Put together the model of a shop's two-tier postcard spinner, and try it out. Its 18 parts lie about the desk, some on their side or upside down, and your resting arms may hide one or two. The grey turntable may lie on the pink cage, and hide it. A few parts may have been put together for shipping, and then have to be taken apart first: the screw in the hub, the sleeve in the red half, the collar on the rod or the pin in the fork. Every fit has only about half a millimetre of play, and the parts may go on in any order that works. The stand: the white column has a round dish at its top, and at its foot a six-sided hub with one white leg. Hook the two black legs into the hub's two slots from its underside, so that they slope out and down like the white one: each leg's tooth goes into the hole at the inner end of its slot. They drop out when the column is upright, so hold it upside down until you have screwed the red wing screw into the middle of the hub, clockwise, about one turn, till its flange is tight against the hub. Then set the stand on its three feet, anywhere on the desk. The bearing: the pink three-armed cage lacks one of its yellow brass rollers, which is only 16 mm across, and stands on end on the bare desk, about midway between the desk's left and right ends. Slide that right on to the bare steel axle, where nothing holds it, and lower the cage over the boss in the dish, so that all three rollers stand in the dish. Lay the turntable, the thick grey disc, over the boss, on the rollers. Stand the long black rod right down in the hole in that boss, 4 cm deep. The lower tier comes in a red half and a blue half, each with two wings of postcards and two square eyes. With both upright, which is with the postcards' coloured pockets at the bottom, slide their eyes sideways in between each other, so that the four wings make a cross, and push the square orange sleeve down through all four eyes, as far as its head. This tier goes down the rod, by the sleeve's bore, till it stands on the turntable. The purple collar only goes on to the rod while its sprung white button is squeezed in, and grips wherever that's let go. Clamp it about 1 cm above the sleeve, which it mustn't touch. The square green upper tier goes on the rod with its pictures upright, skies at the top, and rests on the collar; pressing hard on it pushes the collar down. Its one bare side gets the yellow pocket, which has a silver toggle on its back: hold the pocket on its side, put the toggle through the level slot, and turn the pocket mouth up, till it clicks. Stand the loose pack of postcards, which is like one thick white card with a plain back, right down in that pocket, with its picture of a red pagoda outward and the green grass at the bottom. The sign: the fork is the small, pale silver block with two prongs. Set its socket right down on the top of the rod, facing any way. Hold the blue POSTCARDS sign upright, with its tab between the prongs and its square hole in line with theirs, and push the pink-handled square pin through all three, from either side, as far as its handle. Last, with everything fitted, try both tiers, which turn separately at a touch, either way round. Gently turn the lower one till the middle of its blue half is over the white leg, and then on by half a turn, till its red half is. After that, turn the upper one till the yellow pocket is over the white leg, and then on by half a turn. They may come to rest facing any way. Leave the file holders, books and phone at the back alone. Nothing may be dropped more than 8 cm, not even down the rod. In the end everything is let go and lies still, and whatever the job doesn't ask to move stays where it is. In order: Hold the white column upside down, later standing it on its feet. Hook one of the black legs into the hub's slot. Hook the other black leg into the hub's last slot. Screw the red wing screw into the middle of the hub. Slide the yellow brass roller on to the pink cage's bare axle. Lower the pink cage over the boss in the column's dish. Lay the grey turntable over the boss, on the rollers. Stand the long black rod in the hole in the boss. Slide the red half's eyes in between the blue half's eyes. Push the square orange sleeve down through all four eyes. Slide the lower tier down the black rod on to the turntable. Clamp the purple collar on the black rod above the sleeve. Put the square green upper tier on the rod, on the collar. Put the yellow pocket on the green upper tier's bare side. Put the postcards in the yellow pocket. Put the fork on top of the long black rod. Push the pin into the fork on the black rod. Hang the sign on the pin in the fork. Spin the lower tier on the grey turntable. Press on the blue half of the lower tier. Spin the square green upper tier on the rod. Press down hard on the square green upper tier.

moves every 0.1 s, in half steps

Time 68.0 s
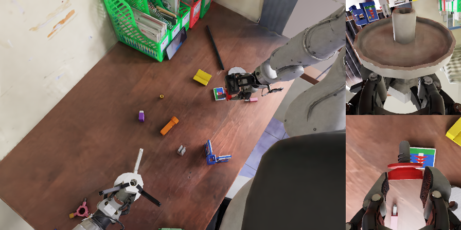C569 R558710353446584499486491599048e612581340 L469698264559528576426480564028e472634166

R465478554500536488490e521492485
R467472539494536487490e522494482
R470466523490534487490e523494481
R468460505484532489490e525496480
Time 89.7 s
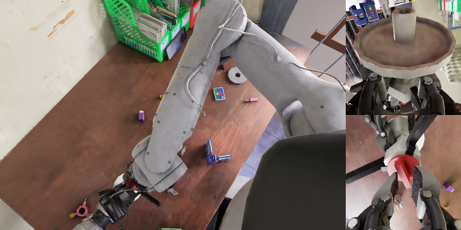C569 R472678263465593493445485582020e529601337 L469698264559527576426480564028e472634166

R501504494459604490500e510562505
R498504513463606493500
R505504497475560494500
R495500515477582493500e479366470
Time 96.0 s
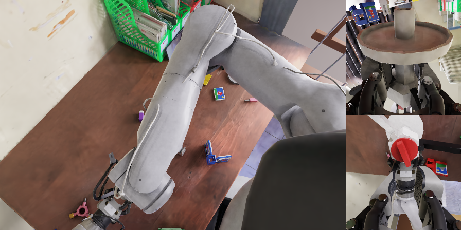C569 R474667261477597504573520435027e521599329 L469698264559528576426480564028e472634166

Re500508500
hold
hold
hold
R500470500
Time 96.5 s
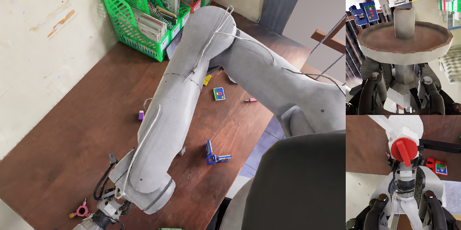C569 R474666261477597504573520435027e521599329 L469698264559528576426480564028e472634166

R500440500
R494450499
R493480500
hold
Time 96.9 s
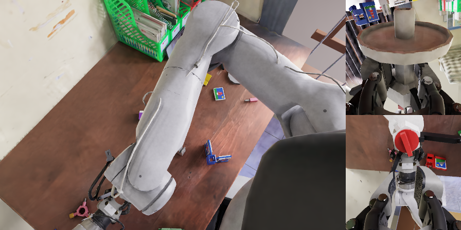C569 R474659260477597504573520435027e522597329 L469698264559528576426480564028e472634166

hold
R497498502e500498500
R490496506502500503500e500498500
R480494513506498510500e500496500
R468492517509496515500e499496498
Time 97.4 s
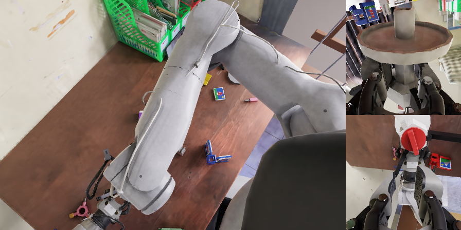C569 R471658262472596506572525436027e522596329 L469698264559528576426480564028e472634166

R460490522512494516500e499494498
R452486525515494521500e499494498
R443478530517494527500e499492498
R440472532520492528500e500490500
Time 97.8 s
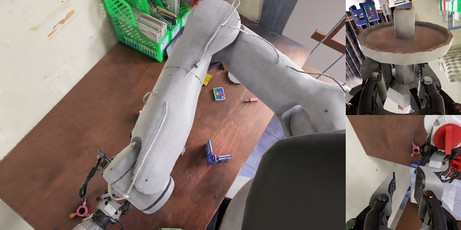C569 R460655268456588515569544443027e522595329 L469698264559528576426480564028e472634166

R436464533523490530500e502490499
R432456535524490532500e502490499
R432448535526490535500e502488499
R429438534530490538500e502488499
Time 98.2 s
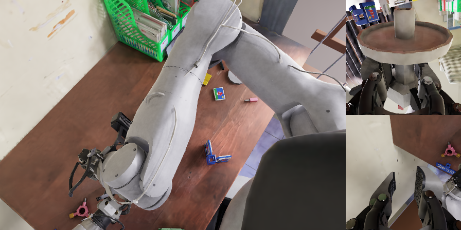C569 R446644275434570526558570459027e522593329 L469698264559528576426480564028e472634166

R433428532533488538500e502488499
R437420527533488538500e502486499
R444412523534488540500e503486501
R449404517537488541500e502486499
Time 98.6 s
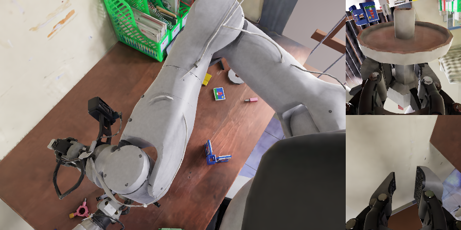C569 R433626281415540534537592484027e522591329 L469698264559528576426480564028e472634166

R457400510540488541500e502486499
R465396505541488540500e502486499
R475394497541490540500e502486499
R483394492541490540500e502486499
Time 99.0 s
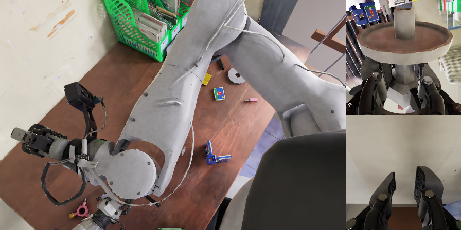C569 R426604281406502533507599514027e522588328 L469698264559527576426480564028e472634166

R492396484543490539500e503486498
R503398477542492538500e503486498
R511404472540494539500e503486498
R518410465539494537500e503486498
